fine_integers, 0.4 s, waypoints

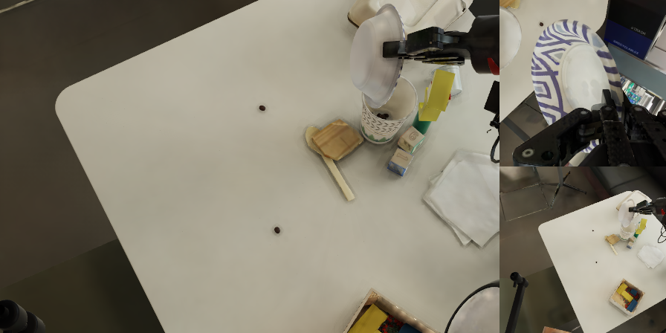R 696 -30 266, 11 87 -48, -35 49 80, 9. Camera 121 81 1131, 39 6 -92, 16 -99 0
69594,-2973,26605,-3730,24658,14148,937

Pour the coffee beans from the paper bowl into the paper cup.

67298,3096,26437,-5261,25613,10737,981
